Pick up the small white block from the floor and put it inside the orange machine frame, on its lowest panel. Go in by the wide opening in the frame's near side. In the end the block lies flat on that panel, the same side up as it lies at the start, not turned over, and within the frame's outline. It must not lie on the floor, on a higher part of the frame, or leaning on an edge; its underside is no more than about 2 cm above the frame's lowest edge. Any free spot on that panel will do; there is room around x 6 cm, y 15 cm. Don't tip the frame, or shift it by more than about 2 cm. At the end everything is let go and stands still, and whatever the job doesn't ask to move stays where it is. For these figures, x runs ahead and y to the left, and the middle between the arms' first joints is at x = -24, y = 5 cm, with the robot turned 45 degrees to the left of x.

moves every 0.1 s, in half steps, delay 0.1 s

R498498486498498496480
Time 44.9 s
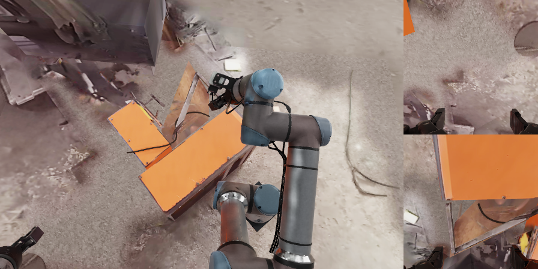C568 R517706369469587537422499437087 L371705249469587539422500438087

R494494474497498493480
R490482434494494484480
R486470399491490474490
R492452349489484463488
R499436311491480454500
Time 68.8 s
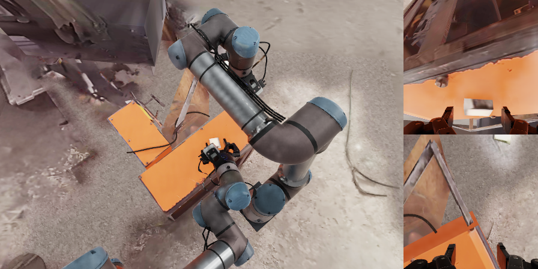C568 R530723379500600500597500524058 L514745341481559579403500477060

L498504499500500500460
L498502499500500500461
L498502499500500500462
L498502499500500500462
L502480487500500500462
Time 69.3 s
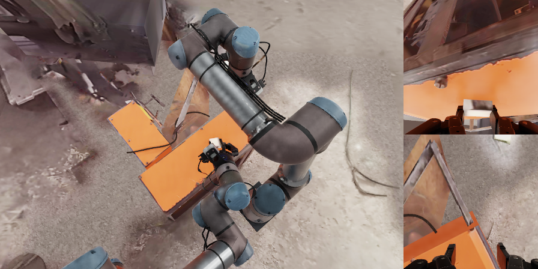C568 R530723379500600500597500524058 L513745341482559579403500477038

L505460476
L508436440
L514418407
L512426359502496501490
L509444322502492501490
L499474301502488501490
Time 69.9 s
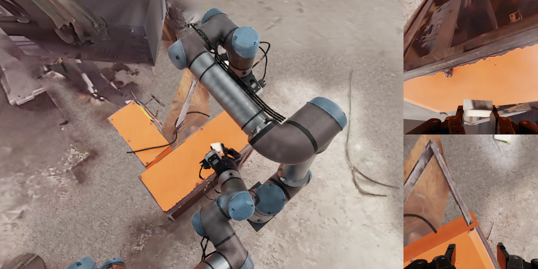C568 R530723379500600500597500524058 L515737331481559578403500476038

L493498292502486501490
L484528295500484500490
L479552301502484501490
L471586313502482501490
L466616324502482501490
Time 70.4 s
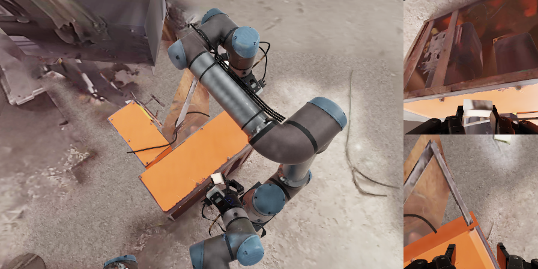C568 R530723379500600500597500524058 L514739297474559576405500468038

L463650351502480501490
L463678376503478500490
L466700410503478500490
L470716435502478501490
L476726458500478500490
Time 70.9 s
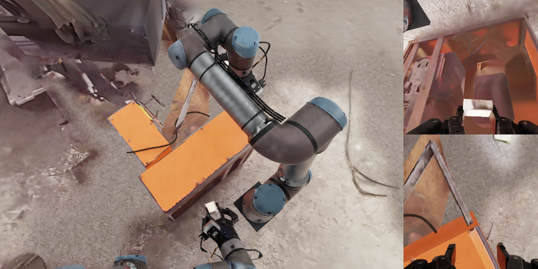C568 R530723379500600500597500524058 L510761279467559574409500459038

L480732473500480500490
L481734489500482500490
L480734501500484500490
L469726527500486500490
L456716548500488500490
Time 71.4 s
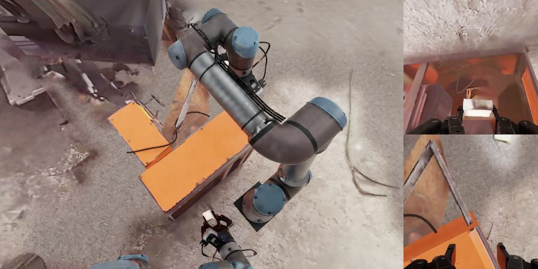C568 R530723379500600500597500524058 L507796275460559570413500450038

L438690576500492500490
L425666599
L413636612
L405614619
L410590610
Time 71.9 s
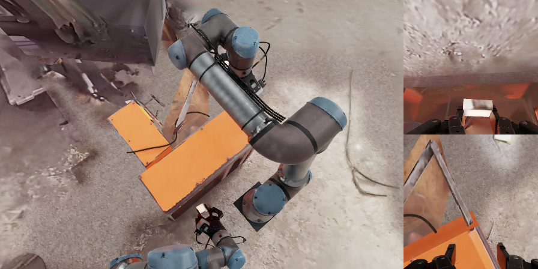C568 R530723379500600500597500524058 L499824287457559568415500447038

L416572597
L428556581
L440546568
L448538559
L453534555
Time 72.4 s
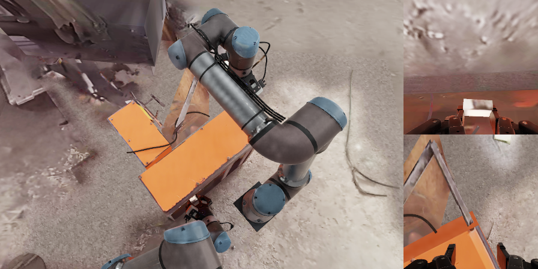C568 R530723379500600500597500524058 L487835302457559568416500446038

L467524540
L477516525
L487508515
L493504507
L498502503
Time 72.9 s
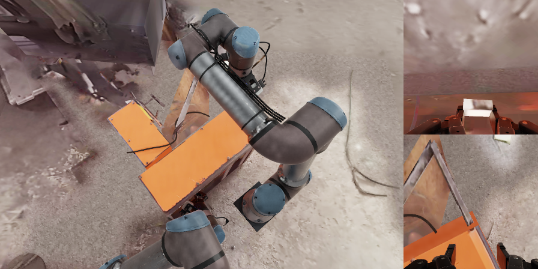C568 R530723379500600500597500524058 L482838307457559568416500446038

hold
hold
hold
hold
L500500500502500501514
L500500500500500500514
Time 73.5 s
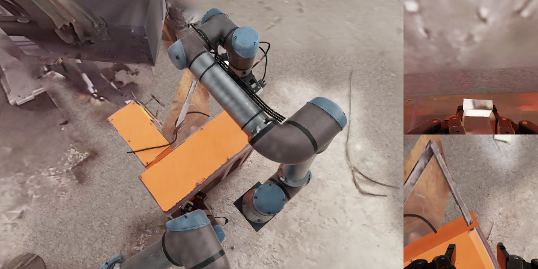C568 R530723379500600500597500524058 L482839307457559568416500446038

L500500500500500500514
L500500500500500500514
L500500500500500500510
hold
L514490483
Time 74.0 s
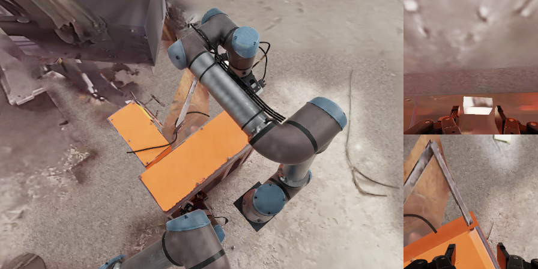C568 R530723379500600500597500524058 L482839307456559568416500446051

L526478467
L550460440
L567444415
L575438408
L576436404
L561448421
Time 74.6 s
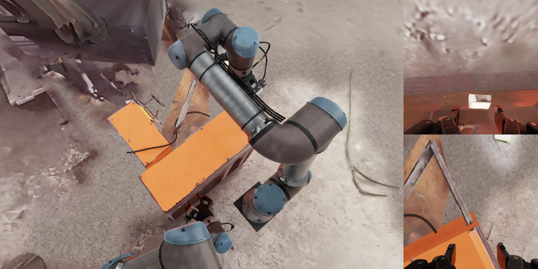C568 R530723379500600500597500524058 L490833298456559568416500446051

L548458436
L530472458
L519482474
L509490487
L505496493
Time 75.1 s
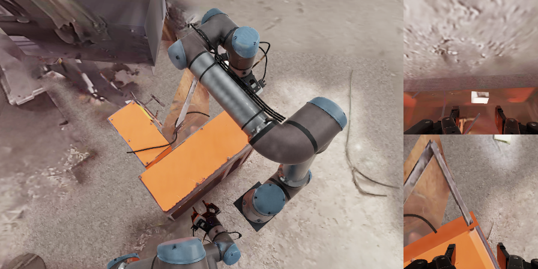C568 R530723379500600500597500524058 L497827289456559568416500446051

L502498497
hold
hold
hold
hold
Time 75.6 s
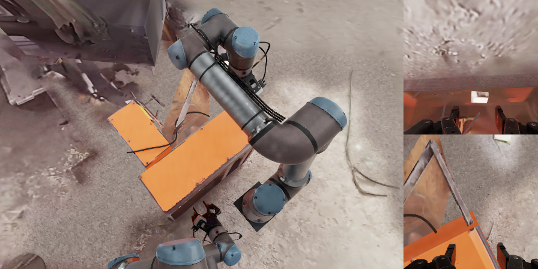C568 R530723379500600500597500524058 L497827289456559568416500446051

hold
hold
hold
hold
hold
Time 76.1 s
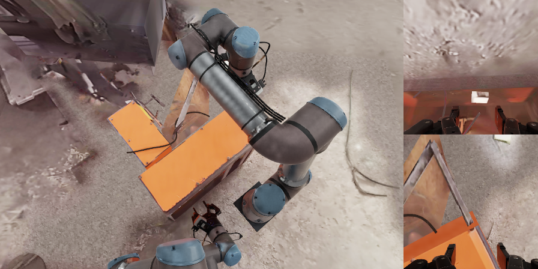C568 R530723379500600500597500524058 L497827289457559568416500446051

hold
hold
hold
hold
hold
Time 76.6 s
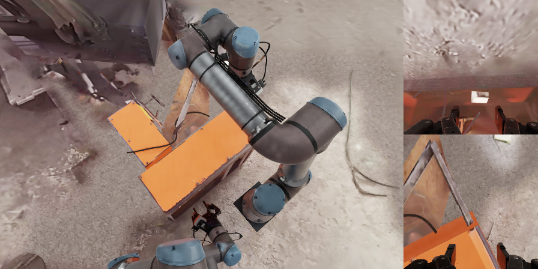C568 R530723379500600500597500524058 L497827289457559568416500446051

done
